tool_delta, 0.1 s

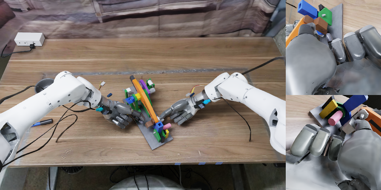R 74 817 444, -78 3 -62, 8 -99 -15, 26, tips -42 -143 235, -40 -180 235, -14 -141 137, 7 -140 130, 21 -146 122. L -4 801 428, 83 17 -53, -10 98 15, 34, tips -61 148 220, -61 192 220, -25 149 131, -6 151 126, 10 156 118. Camera 877, 0 82 57, 100 0 0

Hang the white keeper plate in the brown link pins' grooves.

R500500500500500500502m500500500r500500500l500500500 L513500464487510499502i500500500
